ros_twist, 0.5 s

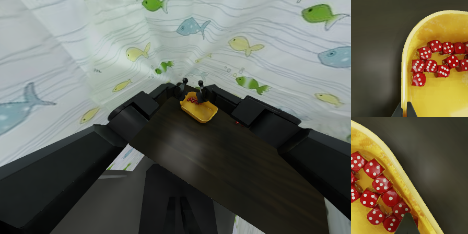R 682 -165 38, 36 4 -93, 26 -96 6, 0. L 696 -42 50, 32 -49 -81, -66 -73 18, 3. Base. Camera 217 24 598, 50 -1 -87, 0 -100 0

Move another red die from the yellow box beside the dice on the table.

right_twist: {linear: {x: -0.017, y: -0.006, z: -0.018}, angular: {x: 0.00, y: 0.01, z: -0.02}}
right_gripper: {position: 0.000}
left_twist: {linear: {x: 0.001, y: -0.002, z: 0.004}, angular: {x: -0.01, y: -0.01, z: 0.01}}
left_gripper: {position: 0.000}
cmd_vel: {linear: {x: 0.000, y: 0.000}, angular: {z: 0.000}}
